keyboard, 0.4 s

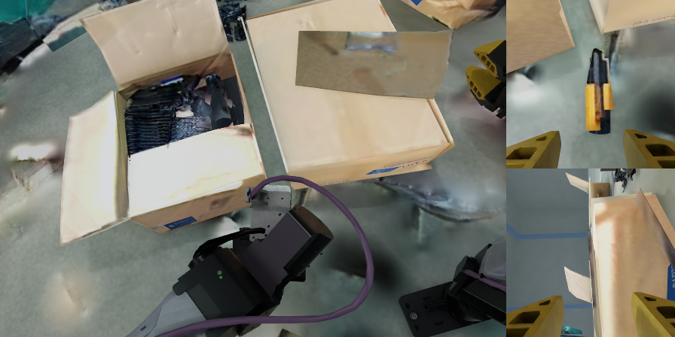R 282 561 420, -62 4 78, 5 100 -1, 46. L -77 585 138, 0 86 51, 100 4 -7, 42. Camera 720, -17 90 41, 98 19 0

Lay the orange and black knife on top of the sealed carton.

L> f18 s1
